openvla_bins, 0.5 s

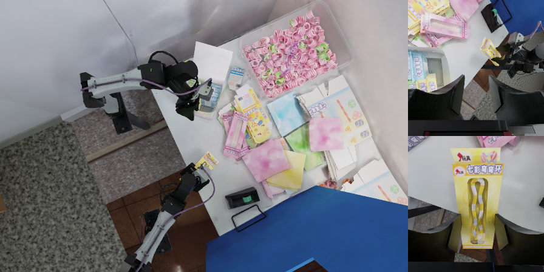R -30 168 1171, 48 -47 75, 70 72 0, 61. L -36 -90 993, 59 61 53, -31 78 -54, 49. Camera 1284, 0 -7 -100

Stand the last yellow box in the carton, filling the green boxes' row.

122 84 111 164 157 98 147 128 128 128 128 128 128 146
